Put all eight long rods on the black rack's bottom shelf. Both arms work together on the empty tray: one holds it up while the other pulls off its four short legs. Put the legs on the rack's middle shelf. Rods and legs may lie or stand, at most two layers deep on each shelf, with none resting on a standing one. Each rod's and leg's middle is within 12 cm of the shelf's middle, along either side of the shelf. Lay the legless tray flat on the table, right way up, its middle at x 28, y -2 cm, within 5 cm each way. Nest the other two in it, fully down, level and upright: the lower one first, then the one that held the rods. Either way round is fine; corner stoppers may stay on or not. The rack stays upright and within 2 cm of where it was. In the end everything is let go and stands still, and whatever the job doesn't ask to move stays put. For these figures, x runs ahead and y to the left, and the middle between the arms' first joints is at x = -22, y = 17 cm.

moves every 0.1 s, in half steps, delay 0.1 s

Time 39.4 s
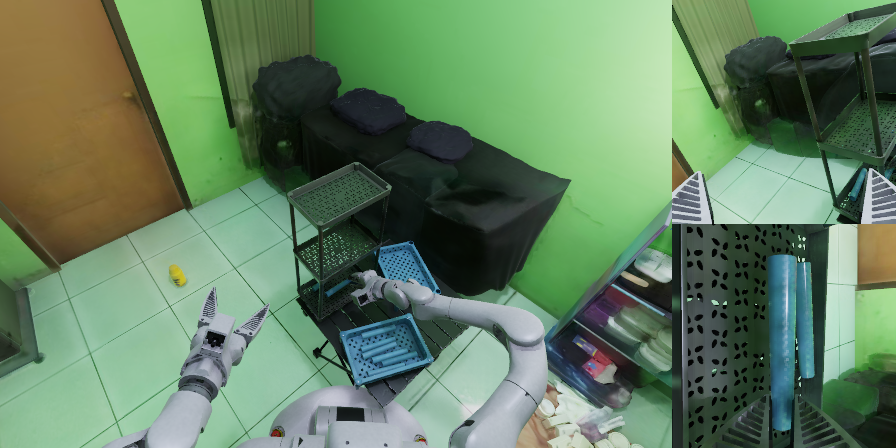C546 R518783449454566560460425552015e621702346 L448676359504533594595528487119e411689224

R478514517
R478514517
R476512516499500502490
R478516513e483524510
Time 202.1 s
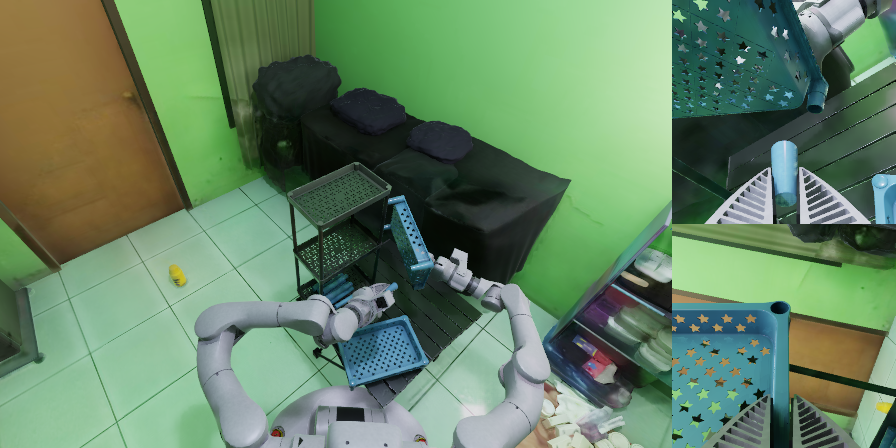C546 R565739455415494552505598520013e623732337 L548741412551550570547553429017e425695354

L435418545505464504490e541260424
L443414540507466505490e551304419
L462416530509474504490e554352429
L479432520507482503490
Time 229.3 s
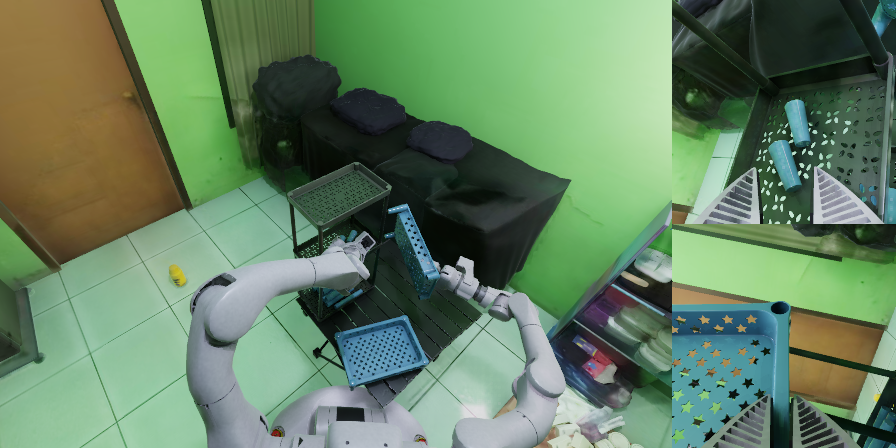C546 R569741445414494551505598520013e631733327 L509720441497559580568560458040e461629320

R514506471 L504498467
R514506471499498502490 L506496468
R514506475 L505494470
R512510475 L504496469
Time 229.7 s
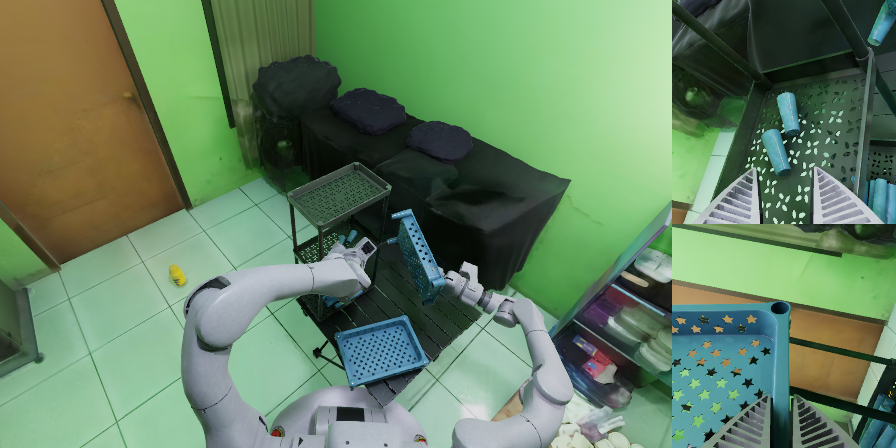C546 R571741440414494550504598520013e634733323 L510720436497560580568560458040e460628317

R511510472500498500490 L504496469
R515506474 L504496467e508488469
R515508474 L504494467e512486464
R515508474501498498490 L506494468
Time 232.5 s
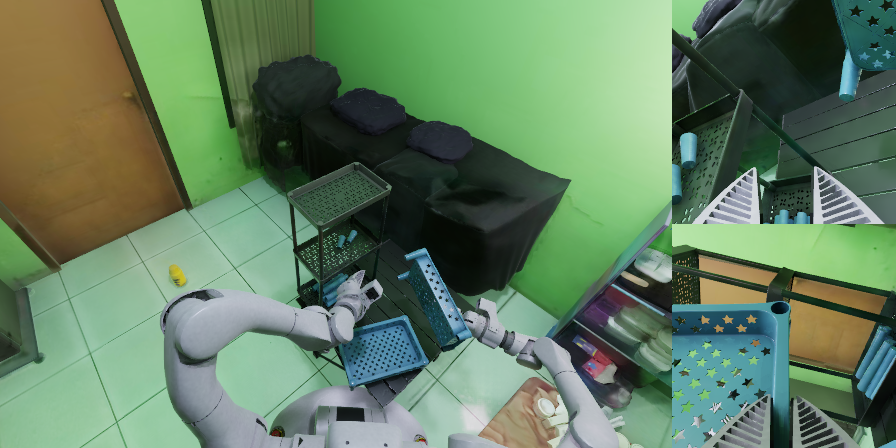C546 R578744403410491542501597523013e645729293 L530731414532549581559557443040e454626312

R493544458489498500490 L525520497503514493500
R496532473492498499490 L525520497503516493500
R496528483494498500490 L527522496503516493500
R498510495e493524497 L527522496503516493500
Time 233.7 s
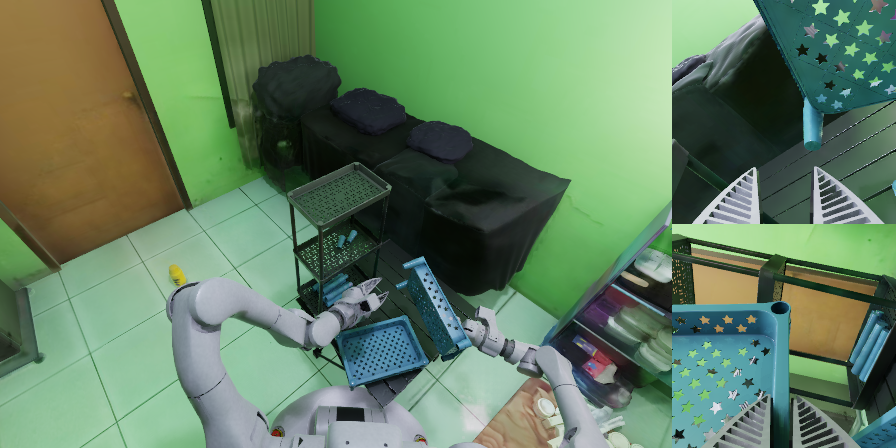C546 R577749397409492541501598520013e642738289 L544740414562536570546556431040e448640334

R501506498 L514516501500510494500
R501506498e489524500 L514512501500510494500
R501504498e488526502 L513510499501510496500
R499506497 L509508499501508496500e476524516
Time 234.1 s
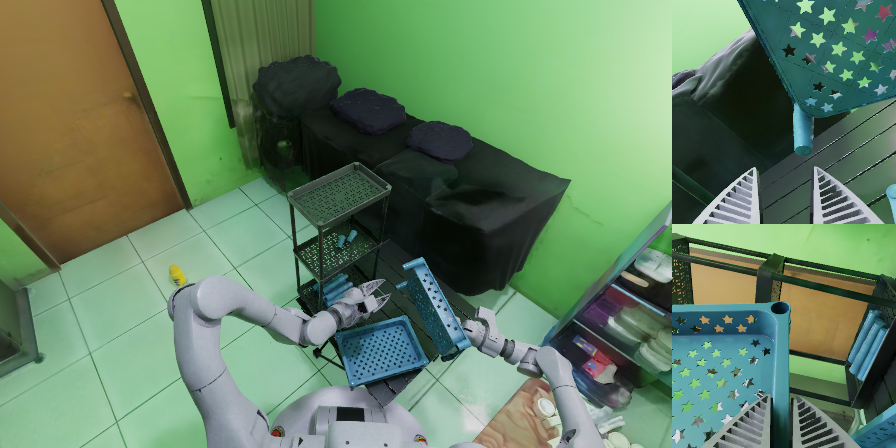C546 R577749397409492541501598520013e641740289 L547743414568532566542556429040e445645339

R499508497 L509506499501506496500e473526515
R501506498 L507508503501506498500
R501506498 L508508501501506498500
R500506500 L508506501501506496500
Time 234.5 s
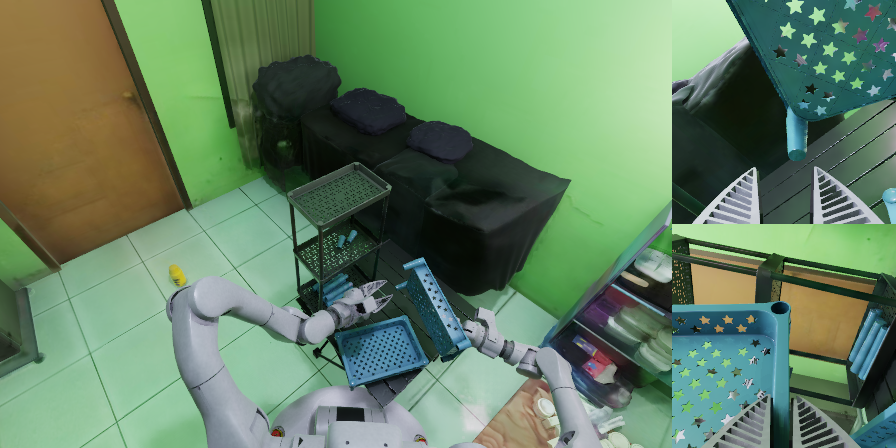C546 R577749397409492542500598520013e641742289 L549744414572530563540557428040e442650342

R500504500 L508506501501506496500e482522512
L506506500e479522511
L504508501501504498500
R501504498 L506508500501506498500
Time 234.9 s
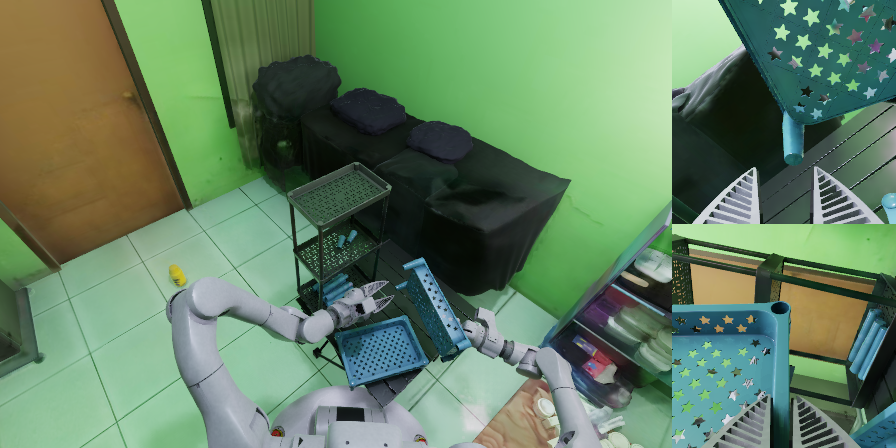C546 R577749397409492542500598520013e640742289 L550745414574528561538557427040e439653344

R501504498e495510502 L506506500
Re495510502 L506504500501504498500
L507504498501506498500e484518507
L507504498501506498500e482522508
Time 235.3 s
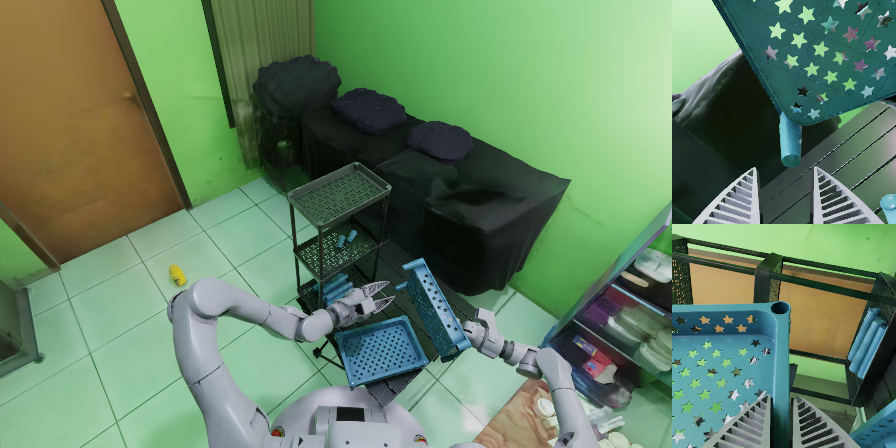C546 R577750397409492541500598520013e640743289 L551746414577527558536557426040e439656346

L506506502501504498500
L506506502501504498500
L507504498
L505500498
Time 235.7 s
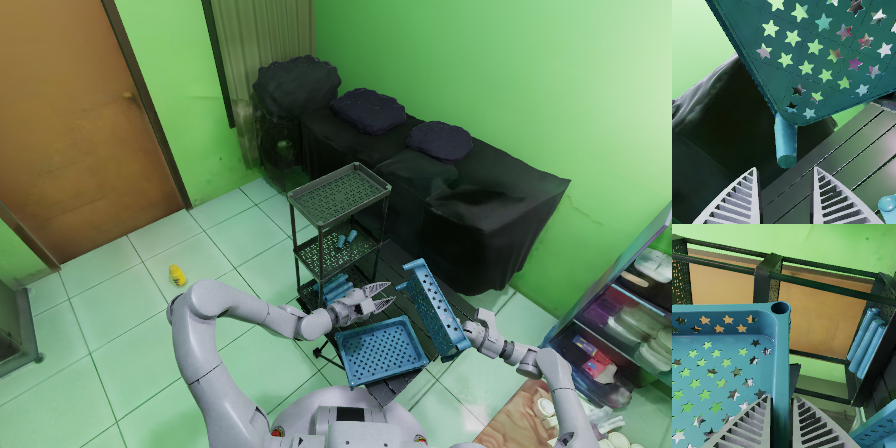C546 R577750397409492542501598520013e640743289 L552747415579526556535557426040e436659347

L503498497e493506502
L503496499e493506502
hold
hold
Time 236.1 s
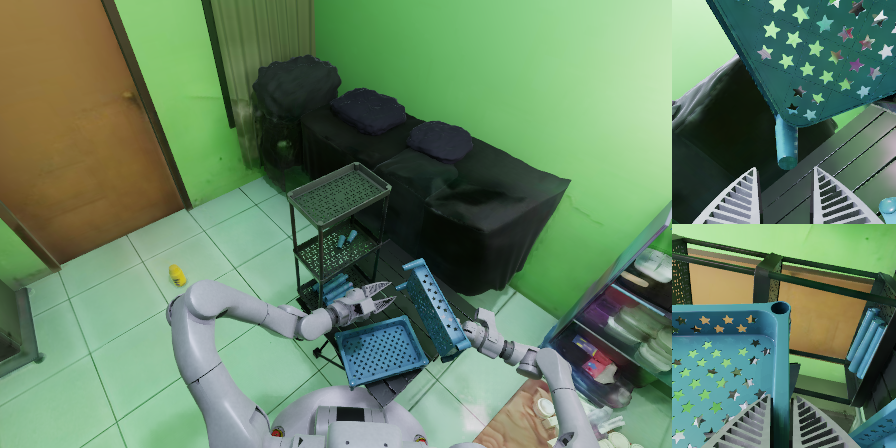C546 R577750397409492542501598520013e640743289 L552747415579525556535557426040e436660347

hold
L503502497
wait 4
L511498504501502498500
L522498509
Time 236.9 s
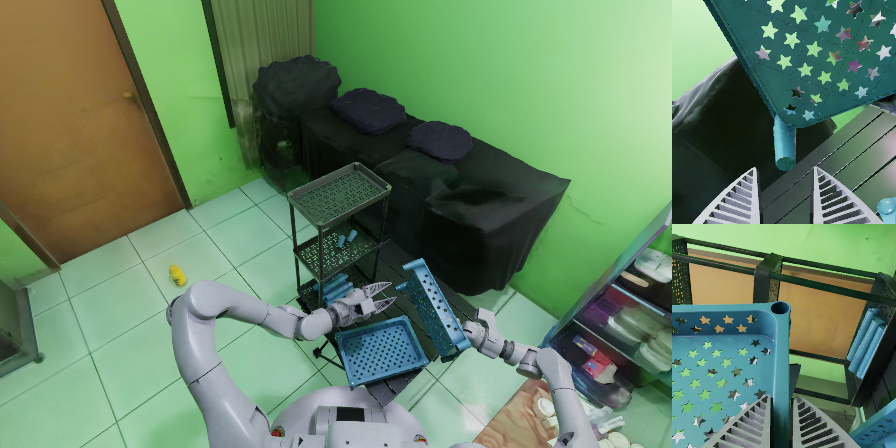C546 R577750397409492542501598520013e640743289 L553747415579525556535557426040e436660348

L529498509
L527500508
L520504510
L517504511e507512509
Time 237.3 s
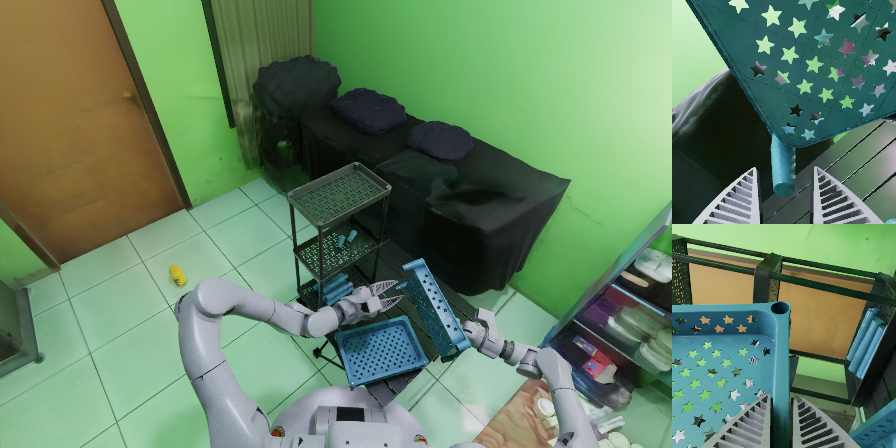C546 R577750397409492542501598520013e640743289 L559746416580524555534557425040e439661349

L518502514e507512509
L508504512
L502506507
L499504504
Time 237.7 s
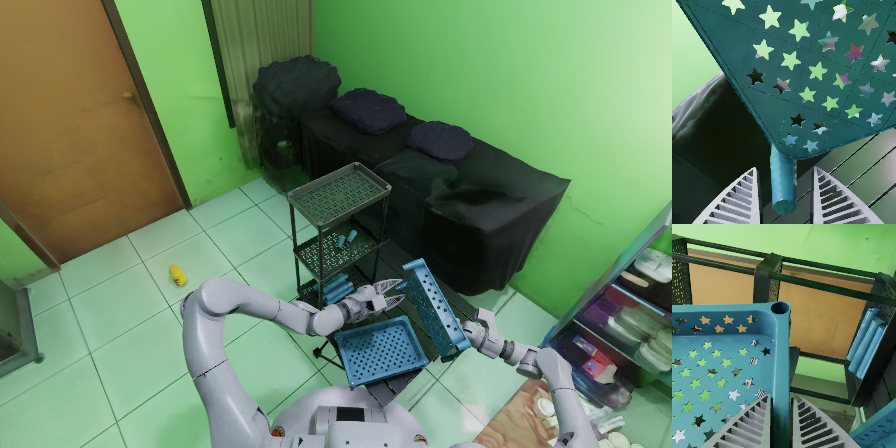C546 R577750397409492542501598520013e640743289 L562746417580524555534558426040e440662351

L497502503498498499468
L497502503498498499468
L497502503498498499485
L499502502498498499491
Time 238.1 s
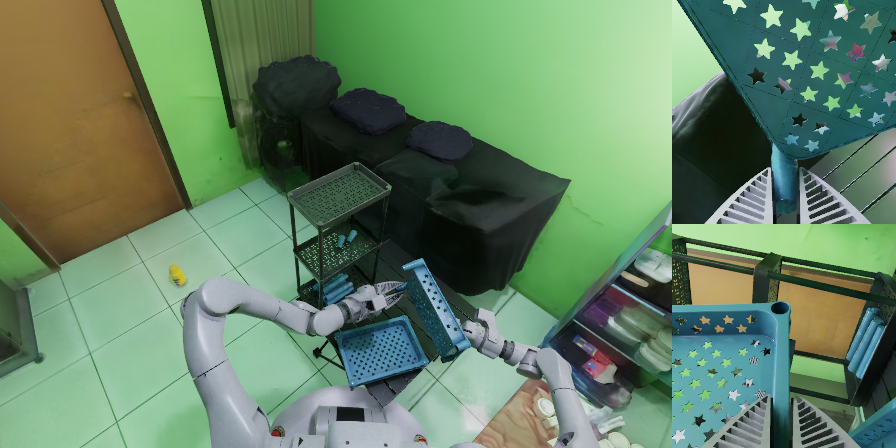C546 R577750397409492541501598519013e640743289 L562746417580524555534558426018e440662351

L490502498498498499491
L483504495500498500491
L483502495
L486498497
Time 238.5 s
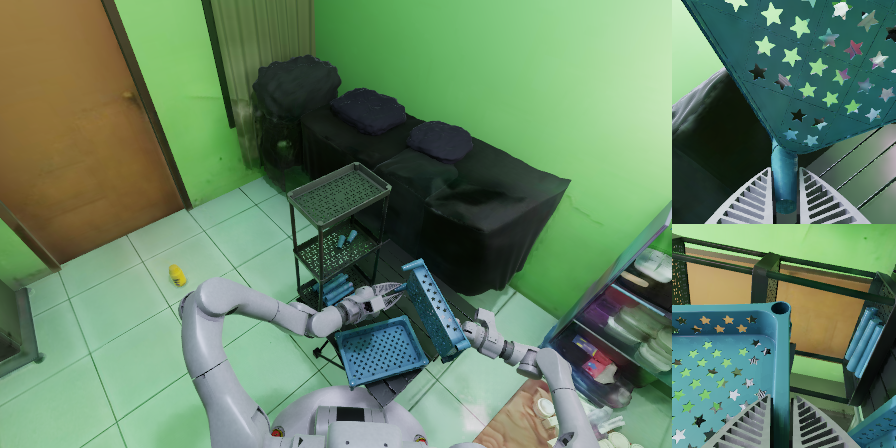C546 R577750396409493541501598519013e640743289 L559747416579524556535557426018e439662350

L486498497
L484498496
L486498497
L488496497
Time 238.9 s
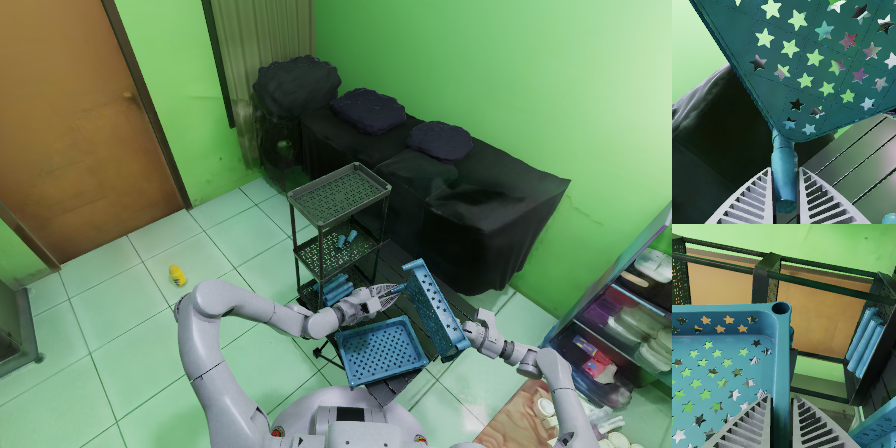C546 R577750396409493541501598519013e640743289 L557747416579525556535557426018e437662349

L491494496e483504495
L493494495e483506495
L491498496
L491500496
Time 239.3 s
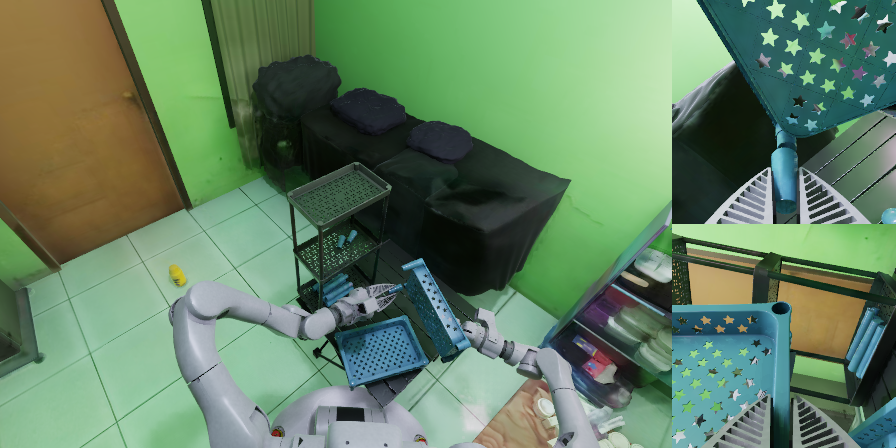C546 R577750396409492541501598519013e640743289 L555747415579524556535557426018e435662348

L493500497
L495486496
L493476495
L494482500
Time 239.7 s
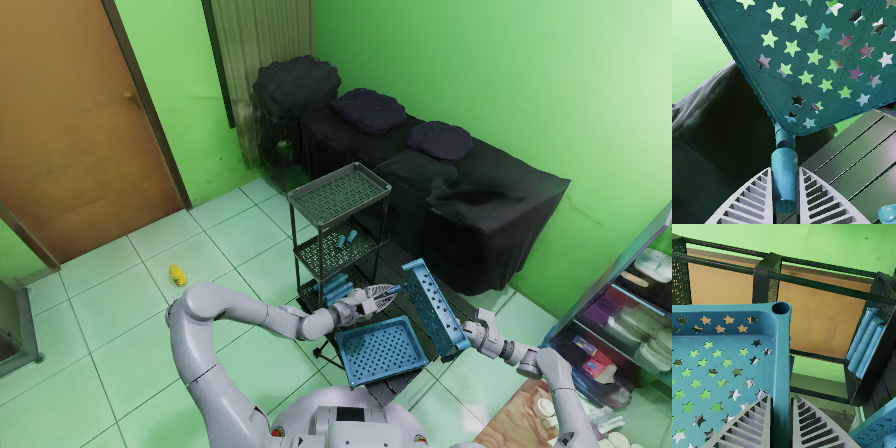C546 R577750396409492541501598519013e640743289 L554746414579524556535557426018e433662348

L494492504
L497500503
hold
hold
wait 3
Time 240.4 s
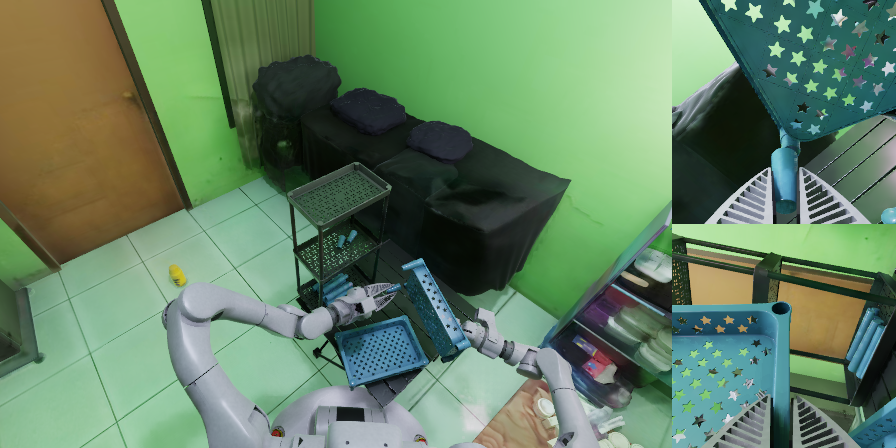C546 R577750397409492541501598519013e640743289 L553744414579524556535557426018e432660346

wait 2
L490492503497492503490
L481484503493482506490
L481472503494478509490
L481472503496478511490
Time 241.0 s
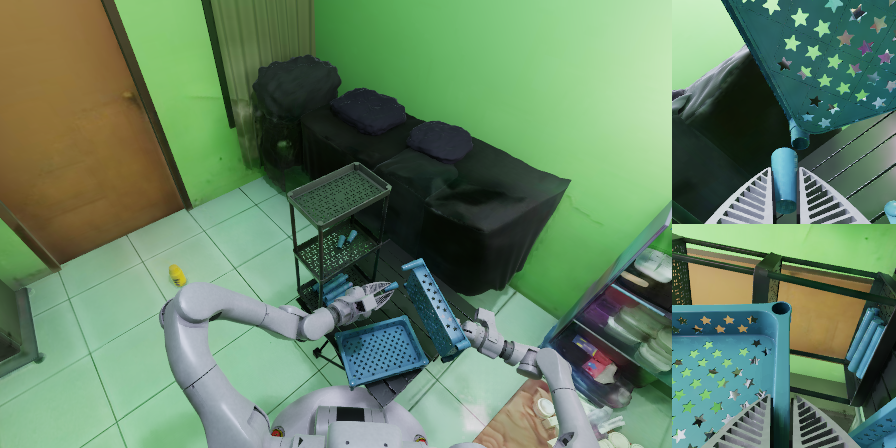C546 R577750397409492541501598519013e640743289 L550742415572530563541555427018e433655343

L483474504496478511490
L483474504496478511490e513462473
L482476502496480511490e515466474
L477480504494478509490
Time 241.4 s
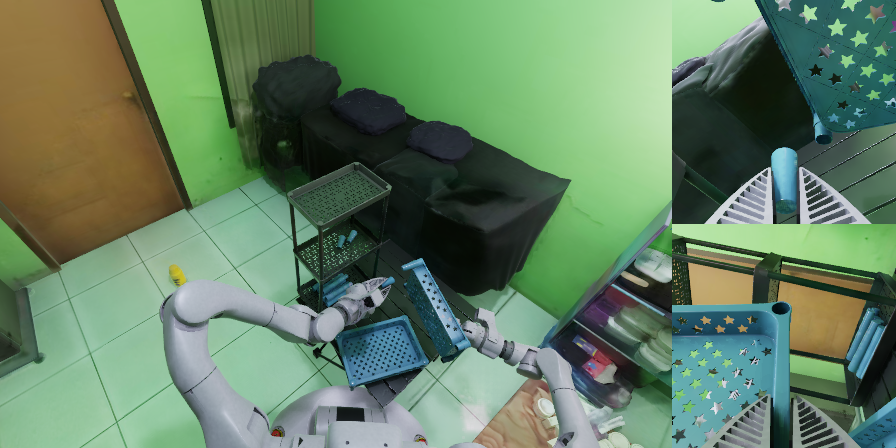C546 R577750397409492541501598519013e640743289 L546738416558538572549555432018e437646337

L481476505496480509490
L483476506496480509490
L482474508496480509490
L481474510496482509490
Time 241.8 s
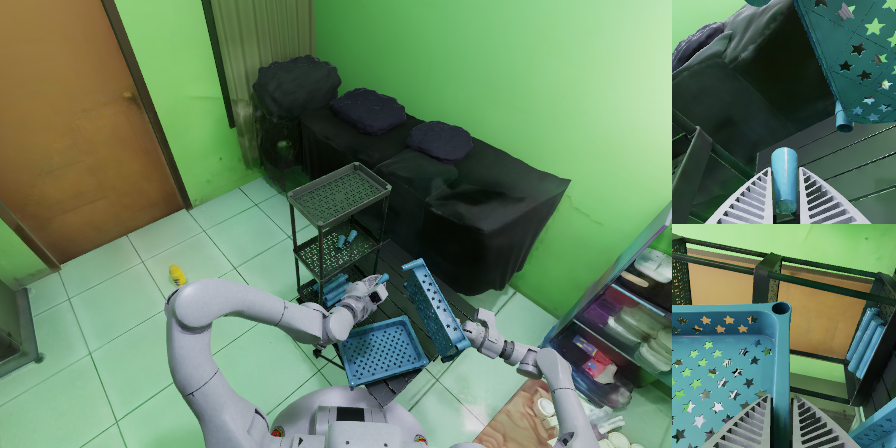C546 R577750397409492541501598519013e640743289 L541735417544545578556554437018e442640331

L479474511496482509490
L480472512497482507490
L480472512497482507490
L480474512497484507490e543468461
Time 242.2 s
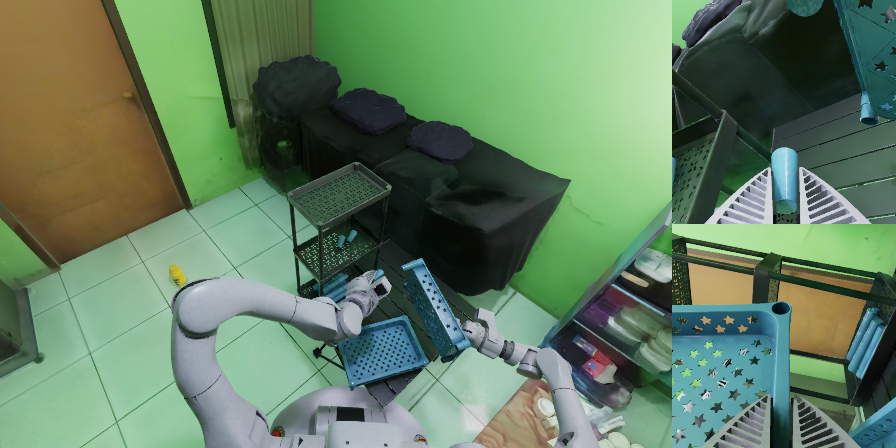C546 R577750397409492541501598519013e640743289 L537731418531551580561555442017e448634325

L480474512499484508490e547468456
L483470510499484508490
L483472510497486507490
L480472512498486506490
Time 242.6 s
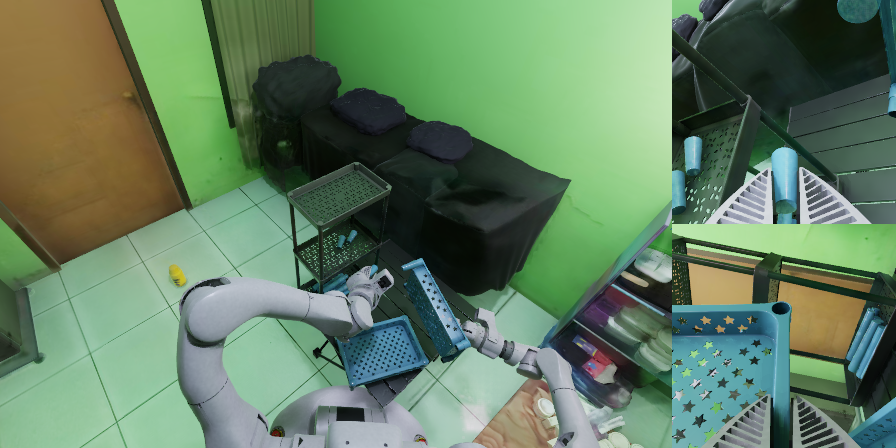C546 R577750397409492541501598519013e640743289 L532727420519555582564556447017e456629319

L480474512498486506490e541480462
L480474512498486506490e549480457
L484470513500488506490
L483474515500488506490
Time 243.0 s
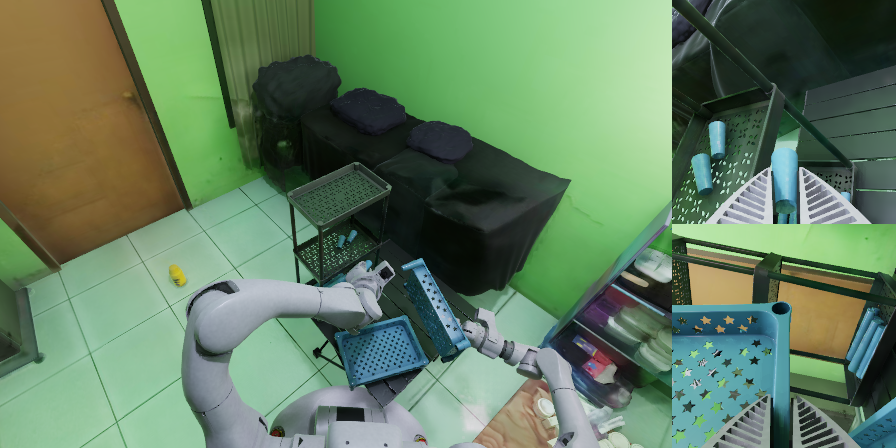C546 R577750397409492541501598519013e640743289 L528724421510557581567557452017e462626314

L483480517497488507490
L482480519498488506490e540496481
L487482523499490504490e538498485
L490484526500492504490
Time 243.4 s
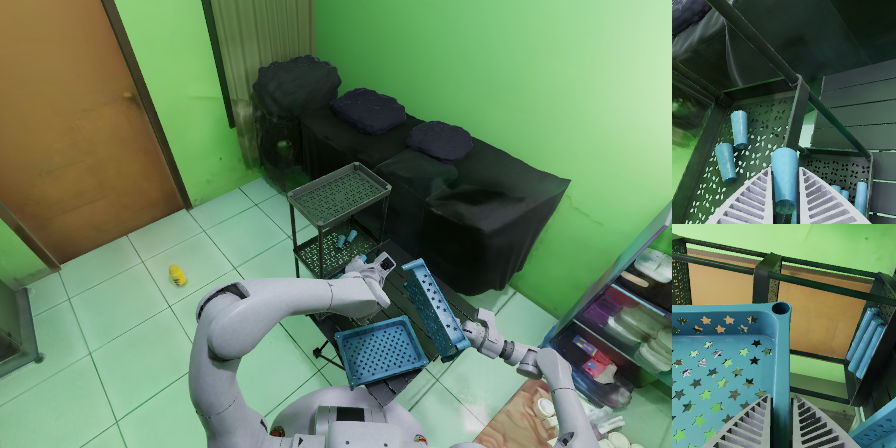C546 R577750397409492541501598519013e640743289 L524720425500560580569558457017e468626311

L492492527499494504490
L493498528
L497504529
L500504532
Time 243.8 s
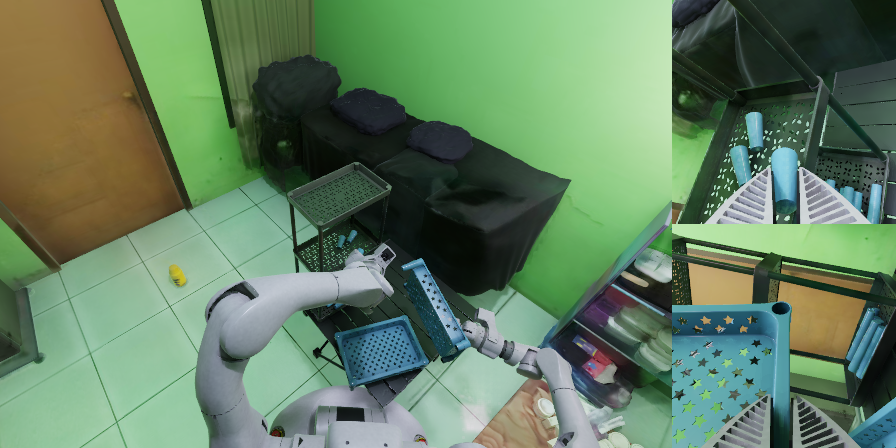C546 R577750397409492541501598519013e640743289 L522719430497560580569559458017e471627312

L499504534
L499502534
L500502532
L502502533
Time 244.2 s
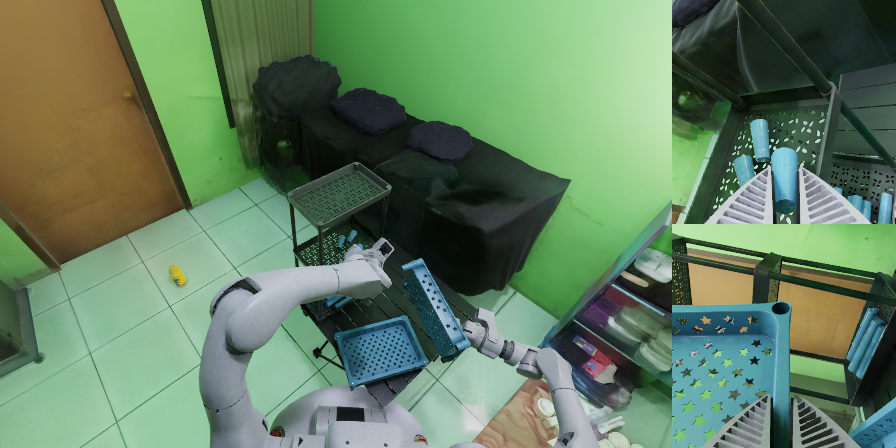C546 R577750397409492541501598519013e640743289 L522720435497560580569559458017e472628316

L500504532
L501506530
L500506528
L501504526
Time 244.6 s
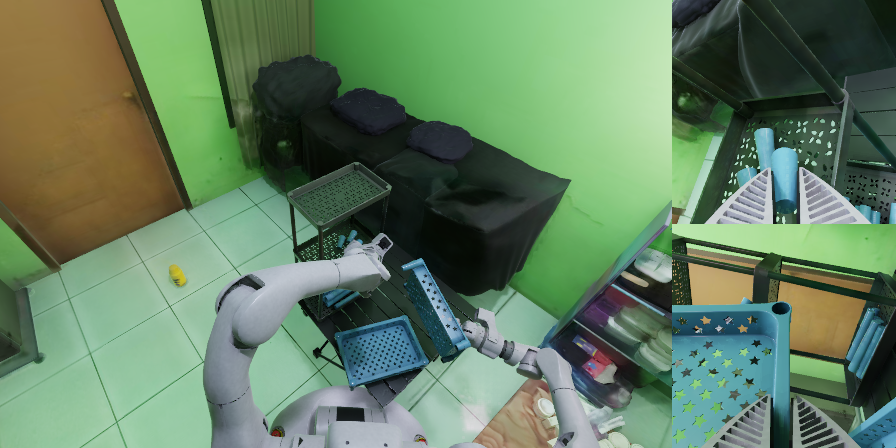C546 R577750397409492541501598519013e640743289 L522721441497560580569559458017e473630319

L499504523
L501506520
L502508518
L502508516
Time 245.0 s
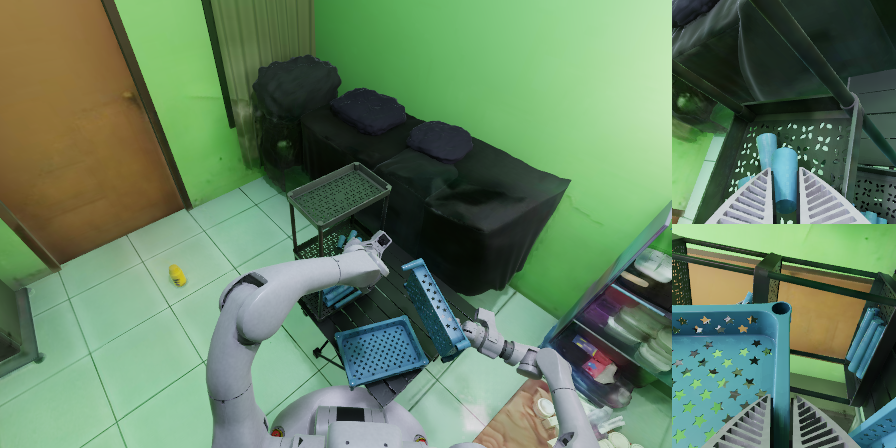C546 R577750397409492541501598519013e640743289 L521722445497561579569559458017e474632322

L501508513
L503506514
L503504514
L503502514
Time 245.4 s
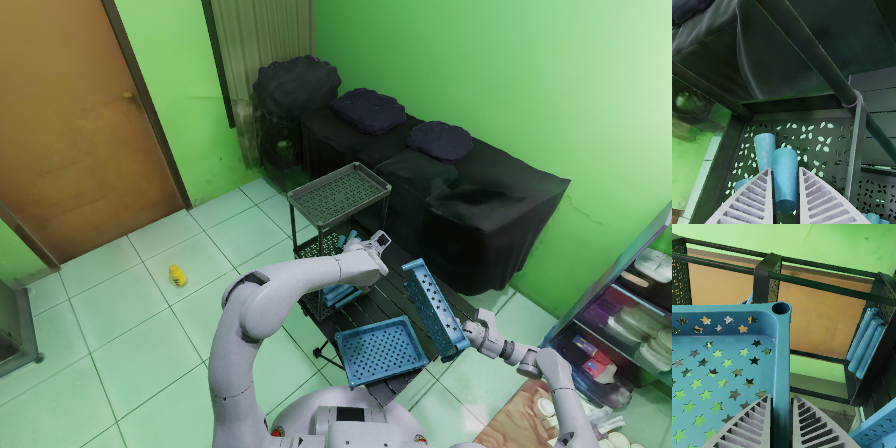C546 R577750397409492541501598519013e640743289 L521724446497561579569559458017e475633323

L503500510502500501518
L504498506502500501518
L502498505502500501515e494504509
L502498505e493504508
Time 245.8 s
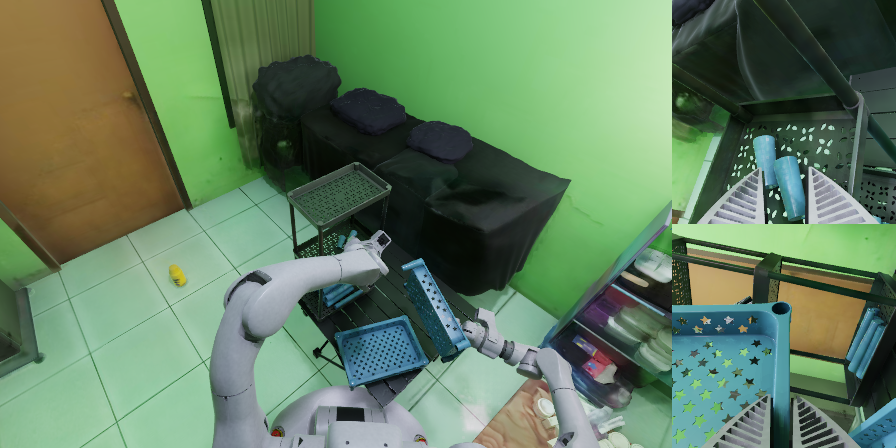C546 R577750397409492541501598519013e640743289 L522725447496561579569559458032e475633324

L500498504
L500494504
L500494504
L500494504
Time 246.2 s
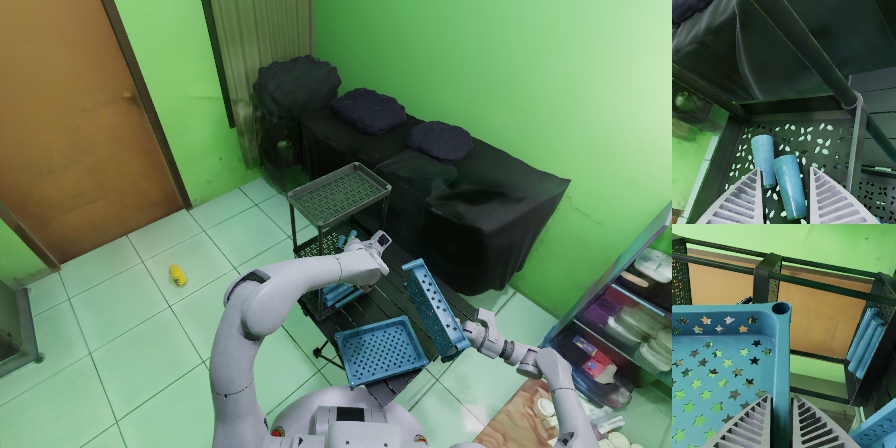C546 R577750397409492541501598519013e640743289 L522725447496561579569559458034e475634325

L500494504
L500484504
L501474503
L501472503
L502482501
